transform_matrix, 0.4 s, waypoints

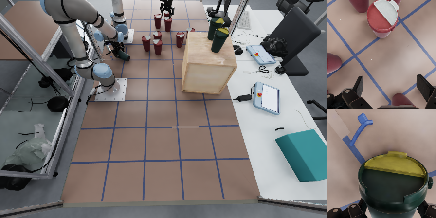R 46 21 39, 28 -15 -95, 47 88 0, 79. L 486 352 219, -18 -23 -96, -80 60 0, 88. Camera 422 -1121 993, 2 48 -87, 100 -2 1
right matrix: -0.837 0.473 0.275 0.046 0.449 0.881 -0.147 0.021 -0.312 0.000 -0.950 0.039; gripper: 0.079
left matrix: -0.572 -0.801 -0.176 0.486 -0.767 0.598 -0.233 0.352 0.292 0.002 -0.957 0.219; gripper: 0.088

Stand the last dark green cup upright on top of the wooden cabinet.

right matrix: -0.793 0.579 0.189 0.078 0.564 0.815 -0.132 0.011 -0.231 0.003 -0.973 0.096; gripper: 0.038
left gripper: 0.089
